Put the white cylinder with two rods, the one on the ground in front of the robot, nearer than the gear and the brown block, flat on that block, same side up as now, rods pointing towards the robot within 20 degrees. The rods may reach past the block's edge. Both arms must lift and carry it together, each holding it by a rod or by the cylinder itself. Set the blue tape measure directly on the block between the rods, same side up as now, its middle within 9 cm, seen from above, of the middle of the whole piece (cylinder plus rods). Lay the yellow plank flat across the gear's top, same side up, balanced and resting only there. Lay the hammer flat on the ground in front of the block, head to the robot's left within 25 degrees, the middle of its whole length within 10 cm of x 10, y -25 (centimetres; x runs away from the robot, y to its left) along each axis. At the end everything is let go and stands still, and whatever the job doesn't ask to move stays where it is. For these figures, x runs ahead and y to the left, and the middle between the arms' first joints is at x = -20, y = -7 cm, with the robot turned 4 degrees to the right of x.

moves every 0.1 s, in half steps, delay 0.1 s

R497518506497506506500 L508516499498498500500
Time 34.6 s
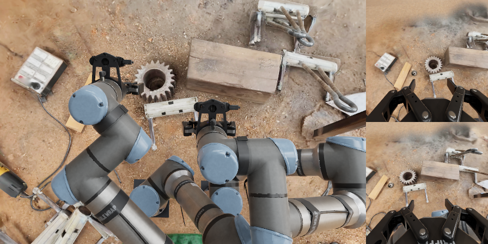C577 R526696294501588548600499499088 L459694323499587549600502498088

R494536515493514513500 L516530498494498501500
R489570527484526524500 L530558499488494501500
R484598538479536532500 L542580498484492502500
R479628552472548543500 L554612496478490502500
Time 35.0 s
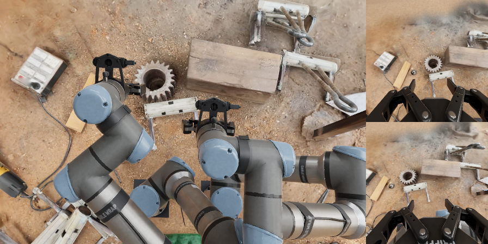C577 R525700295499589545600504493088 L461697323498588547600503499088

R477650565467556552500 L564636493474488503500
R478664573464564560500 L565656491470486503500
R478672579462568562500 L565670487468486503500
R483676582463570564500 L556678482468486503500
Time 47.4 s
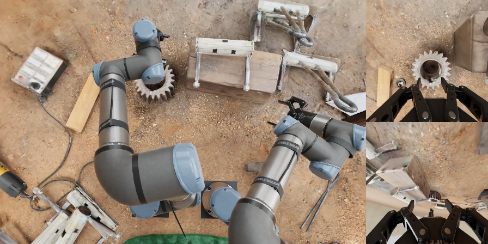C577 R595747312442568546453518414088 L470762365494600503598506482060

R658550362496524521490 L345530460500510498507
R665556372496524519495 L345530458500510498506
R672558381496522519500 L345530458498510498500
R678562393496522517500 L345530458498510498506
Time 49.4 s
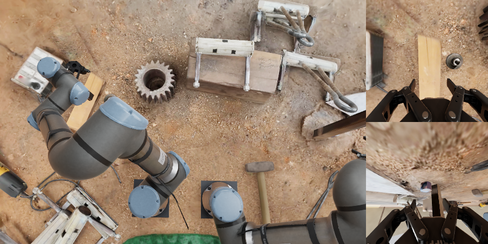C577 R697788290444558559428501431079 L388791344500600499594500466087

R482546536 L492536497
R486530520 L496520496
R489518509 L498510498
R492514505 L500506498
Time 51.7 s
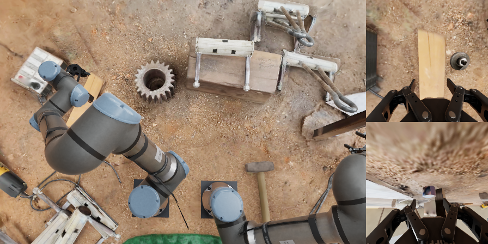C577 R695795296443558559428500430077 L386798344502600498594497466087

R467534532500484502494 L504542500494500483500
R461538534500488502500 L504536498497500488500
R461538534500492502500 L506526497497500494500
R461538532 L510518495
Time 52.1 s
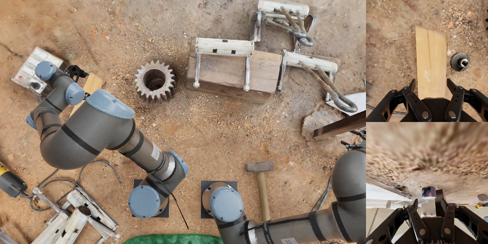C577 R692798299440558555433500426069 L387802344510599495593489465087

R465534528 L510514495
R471530525 L512510495
R474526521 L512514495
R476524519 L508516495
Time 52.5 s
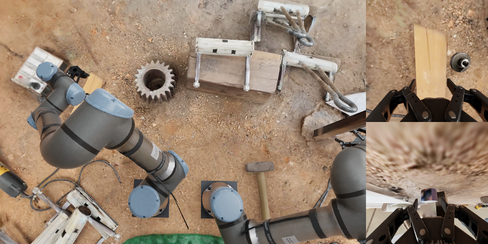C577 R688802302439557554434500425069 L388804344511599495593488465087

R478522518 L504520496503500506500
R480520516 L502526498505500512500
R481516514 L500530498506500517500
R485514512 L500530498509500523500
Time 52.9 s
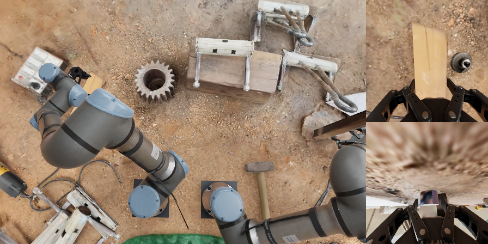C577 R686804304439557554434500425069 L388805344509600496593491465087

R489508509500500500463 L500522498506500517478
R493504507500500500463 L502516498503500514478
R494502505500500500463 L502508498503500508478
R496498502
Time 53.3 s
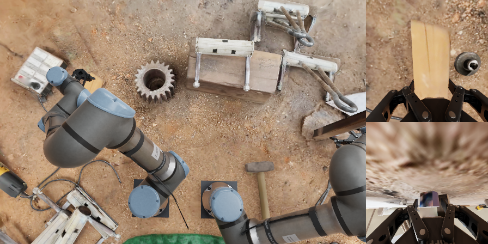C577 R684805305439557554434500425064 L388808344501600499594499465086

R496498502500500500474 L504496496500500502480
R498496502500500500476 L504496496500500500480
R498496500500500500476 L504496496500500500480
R500496500500500500476 L502496498
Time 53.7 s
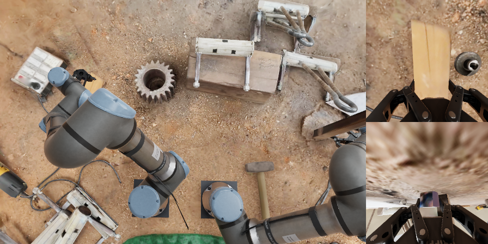C577 R684805306439557554434500425056 L388808343500600499594500465085

R504490496 L502482498
R509486491 L502468498
R520470482 L500446498
R531456475 L500430500
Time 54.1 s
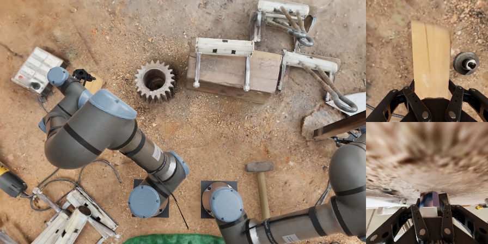C577 R684804305439557554434500425056 L388806343500600499594500465085

R535450470 L498440500
R535450470 L498456500
R528462477 L500474500
R518474484 L500486500
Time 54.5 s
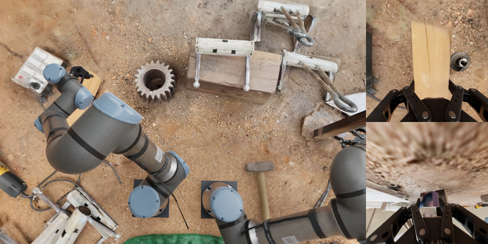C577 R688799302439557554434500425056 L388799343500600499594500465085

R511484489 L500494500
R507492493
R504496496
R504498498 L500504500
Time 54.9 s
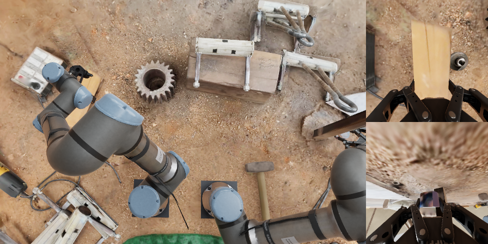C577 R689797301439557554434500425056 L388797343500600499594500465085

L500504500
L500504500
L500506500
L500506500
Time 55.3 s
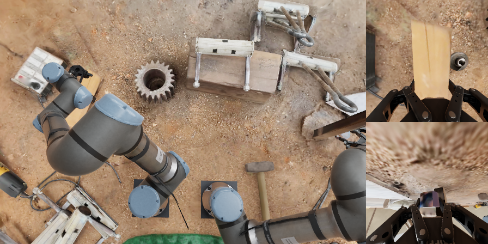C577 R690796301439557554434500425056 L388797343500600500594500465085

L502506498
L502504498
hold
hold
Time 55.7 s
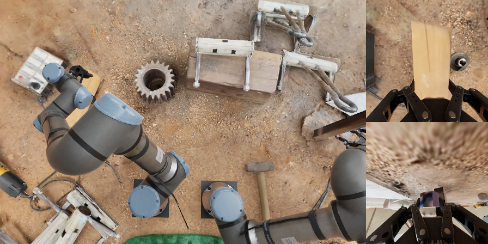C577 R690796301439558554434500425056 L388798343500600499594500465085

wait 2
R502490484 L500488500
R504478465 L500478500
R501452434 L502462502
R496428406 L500446504
R462402393500502500490 L507430505
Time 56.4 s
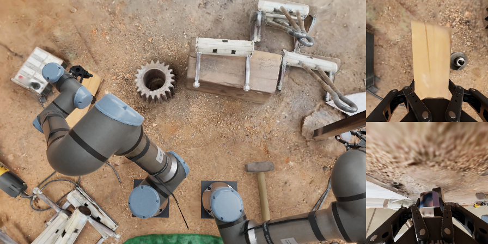C577 R690795297438557554434499425056 L389797343500600499594499465085

R429388385500504500490 L513418507
R383388404500508500490 L527408509
R349394424500510500490 L540400514
R322402453500512498490 L560406518
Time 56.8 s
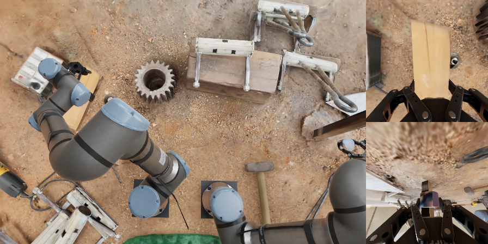C577 R683783284439557555433499426056 L390788343500600499594499465085

R306410474500514498490 L577412522
R298418495500514498490 L593430526
R294422514500516500490 L606446529
R292428532500518500490 L614464532
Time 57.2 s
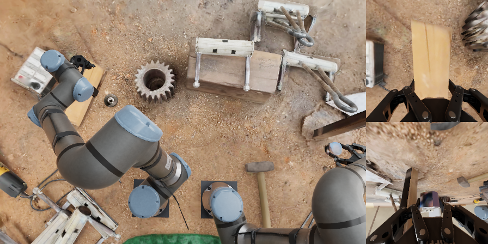C577 R661772280443558558429500430056 L399778346500600499594500465085

R294432548502518500490 L620478531
R298436566502520500490 L624488531
R302442582502522500490 L624492531
R309446597502522500490 L626496531
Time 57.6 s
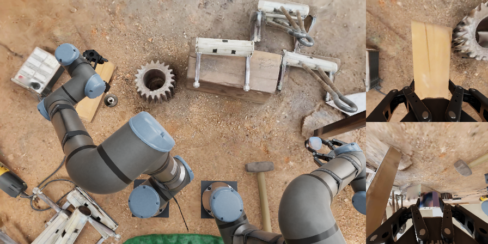C577 R636763286447558562423500436056 L413775349500600499594500465085

R315450610500524500490 L626496531
R320456622500524500490 L626496533
R325458631502524500490 L624496533
R330462639502526500490 L624496533
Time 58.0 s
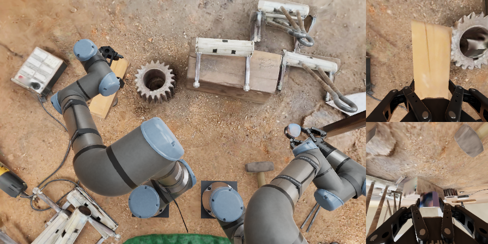C577 R614758299454558567417500444056 L428775353500600499594500465085

R334464644502526500490 L624496533
R337468650502528502490 L624496533
R341470654504530502490 L626496533
R346472659504530502490 L626496533
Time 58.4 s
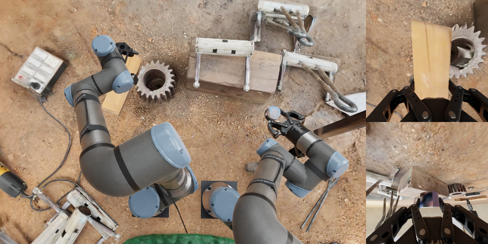C577 R595755317462559571412500452056 L442775357500600499594500465085

R350474663504532502490 L624494533
R355480668504532502490 L622500531
R357482672504532502490 L618502532
R362488676504532502490 L605514527
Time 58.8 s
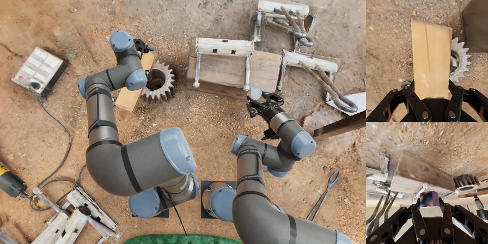C577 R577753336471559575407500464056 L457775361500600499594500465085

R364490677504534502490 L593522524
R372508675504532502490 L570532519
R378528672502532502490 L552540517
R404558635502526502490 L533538511
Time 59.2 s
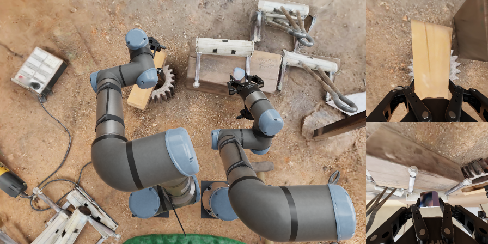C577 R561753357482558579403500477056 L468777363500600499594500465085

R426584602502518502490 L521536506
R454586563502512500490 L512530503
R474580537502506500490 L506524501
R486562520 L504522502
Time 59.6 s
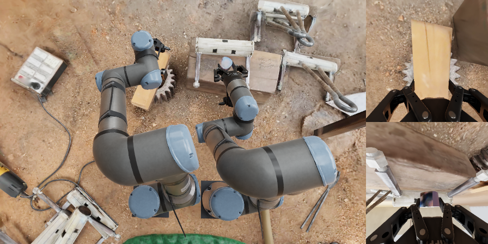C577 R552761371488558581401500486056 L471781364500600499594500465085

R493548509 L502518502
R496530504 L502514502
R498518502 L502508500
R500510500 L502506500
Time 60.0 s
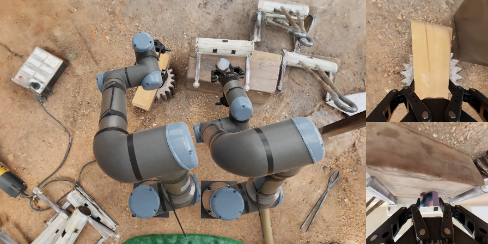C577 R550768373489558581401500486056 L472784365500600499594500465085

R500504500
hold
hold
hold
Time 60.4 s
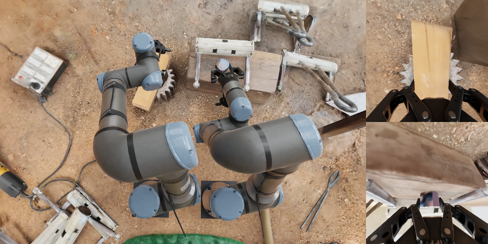C577 R550769373489557581401500486056 L472784364500600499594500465085

hold
hold
R500498500500500500522 L500498500500500500514
R500496500500500500522
R500496500500500500522
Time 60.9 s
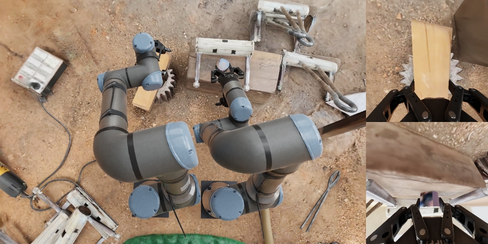C577 R550769373489558581401500486056 L472784365500600499594500465085

R500498500500500500522 L498496500
R503490488500500500519 L498494500
R503482474 L498492500
R508462443 L498488502
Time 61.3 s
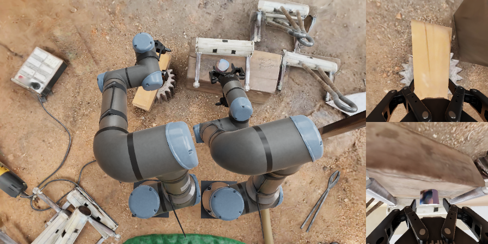C577 R550768372489557581401500486078 L472784364500600499594500465088

R513446416500498498500 L498484502
R524452385501478488500 L500482502
R535464359504460477500 L500478502
R543488353507438467500 L500476502
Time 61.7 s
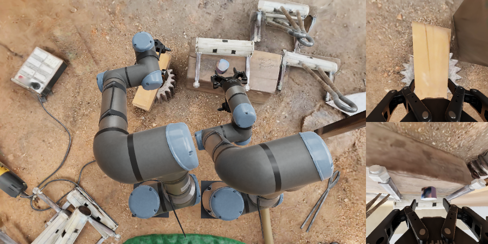C577 R552762364488557581401502484078 L472783364500600499594500465088

R549508352508424459500 L500474502
R549522358509416455500 L500472502
R550528362511410451500 L500470502
R550532364511408451500 L500470500
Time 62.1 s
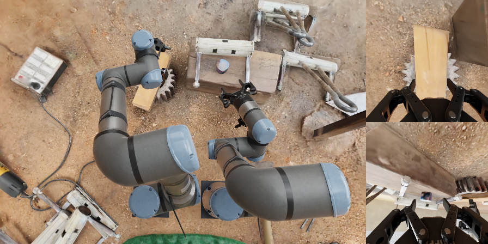C577 R558762346474559577412518457078 L472780365500600499594500465088

R550532366511406451500 L500468500
R550530368511406451500 L498466500
R550528368511406453500 L498464502
R550526370513406452500 L498460502
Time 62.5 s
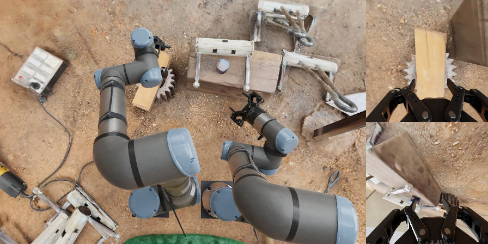C577 R564767330460564565440536428078 L472776364500600499594500465088

R552524368513406452500 L498456502
R554524365513404450500 L496454502
R554524362513402450500 L496452502
R555524357511400449494 L494450501
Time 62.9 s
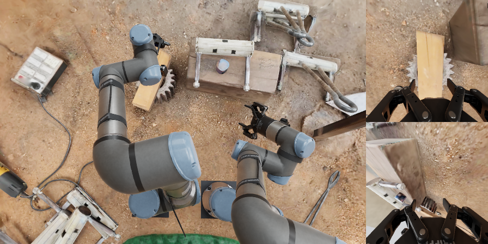C577 R570770316451570552478547415078 L472772365500600499594500465088

R557522355511398449494 L494450501
R557522353510398447492 L492448501
R557520353510398447490 L492448501
R557518355511398449494 L492448501
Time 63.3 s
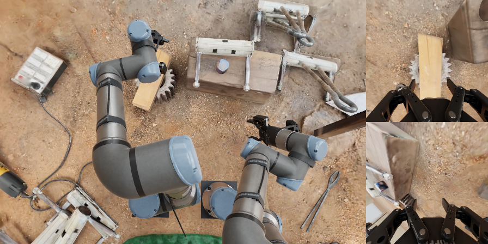C577 R577773300450579535523551417073 L471766365500600499594500465088

R557518357509400449500 L492448501
R559516359509402449495 L490450501
R560516361509404449500 L490452501
R560514363509404449495 L490454501
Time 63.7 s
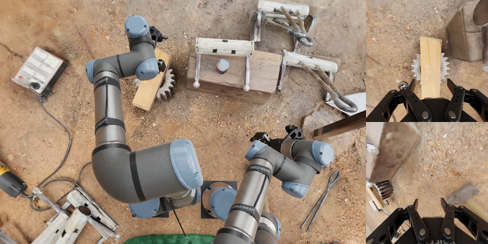C577 R583775283458589519565544438068 L470760365500600499594500465088

R560512363509406449495 L490458501
R560524361509406449493 L492462503
R560536361509406449494 L492464503
R548570380507418457494 L492468503
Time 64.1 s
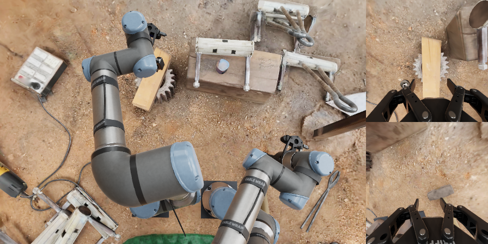C577 R591777266473596509591528470064 L469755365500600499594500465088

R537602397506430463495 L492470501
R523610431503452474500 L494476501
R511608457502468484500 L494478501
R503580475501482490500 L496484500
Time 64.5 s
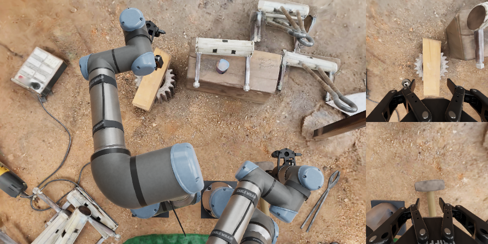C577 R596787254487599506599513500059 L469752365500600499594500465088

R501552486500490496500 L496488500
R499530492 L498492500
R500516496 L498496500
R500508498
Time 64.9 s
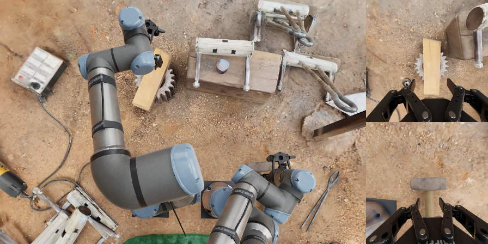C577 R596794252489599505599510506059 L468750365500600499594500465088

R500504498
hold
hold
hold
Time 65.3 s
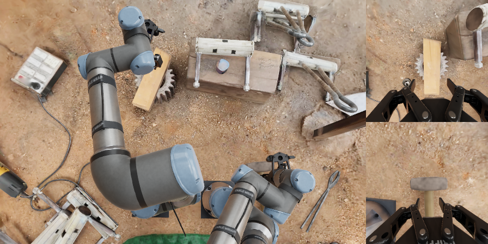C577 R596795251489599505599510506059 L468750365500600499594500465088

hold
R497520506500500500490
R493540513500500500490
R491556513500500500490
R491566513
R491566509
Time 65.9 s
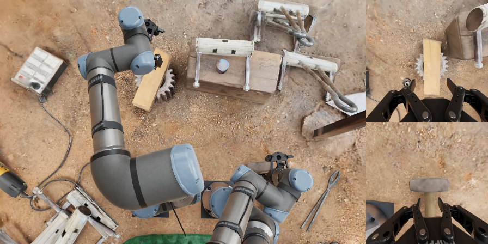C577 R595799252489599505599510506050 L468750365500600499594500465088

R493562507
R495546507
R495532511
R497518512
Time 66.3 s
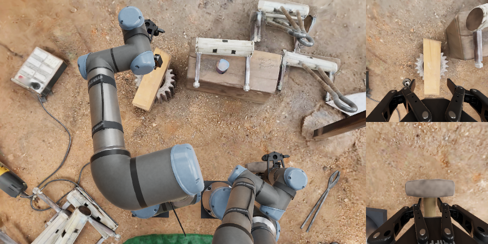C577 R595806253489599505599510506049 L468750365500600499594500465088

R498510514
R497504510500500500491
R499502508500500500491
R499500506500500500467
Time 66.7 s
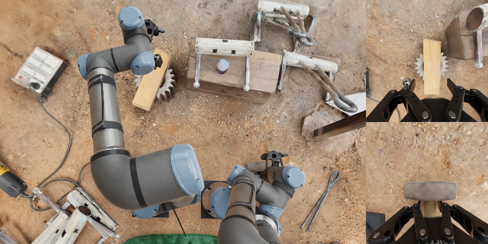C577 R594808254489599504599510506049 L468750365500600499594500465088

R501496506502500500467
R500494504502500500473
R498490500502500500476
R500488500502500500479
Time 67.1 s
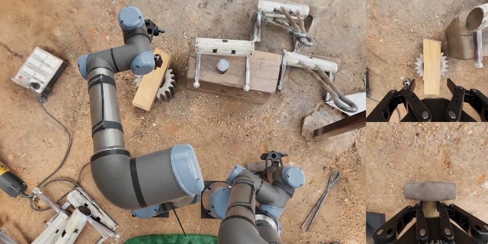C577 R594808254489599504599511506037 L468750365500600499594500465088

R500486502502500500479
R500482502502500500479
R500478504
R503468506
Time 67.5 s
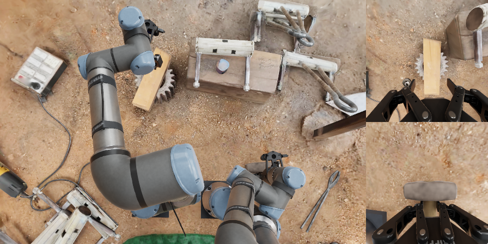C577 R594807254489599504599511506037 L468750365500600499594500465088

R503462506
R503468506
R503476506
R503484506
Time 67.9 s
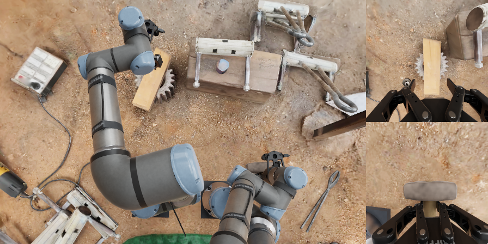C577 R594803254489599504599511506037 L468750365500600499594500465088

R503490506
R503492506
R503494506
R501496506
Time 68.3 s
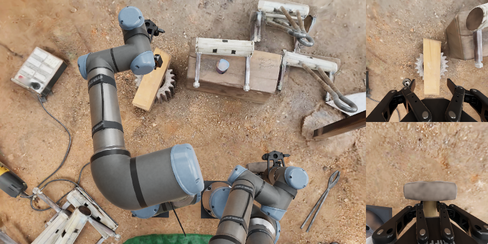C577 R594802254489599504599511506037 L468750365500600499594500465088

R500496504
hold
hold
hold
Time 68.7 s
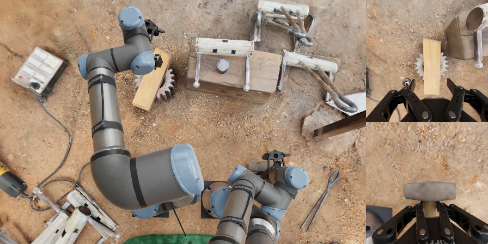C577 R594802254489599505599510506037 L468750365500600499594500465088

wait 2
R485488514500492500490
R471476527500486500490
R436462561500470500490
R407454590500456500490
